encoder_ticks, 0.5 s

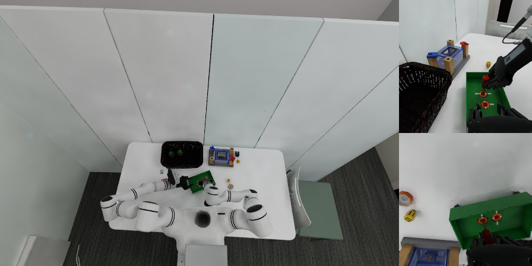R joints 38 121 30 106 2 -93 76, 292 -14 90, 49 11 -87, -19 98 2, 17. L joints -11 -76 -36 -101 -102 16 246, 273 78 112, 32 -71 -62, -91 -41 -1, 32. Camera -141 22 1462, 50 1 -86, 3 -100 1
2475,3430,2393,3259,2072,989,2909,17,1917,1187,1634,901,891,2235,4851,32

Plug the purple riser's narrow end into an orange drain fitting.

2492,3370,2379,3287,2121,1041,2866,0,1917,1187,1634,901,891,2235,4851,31
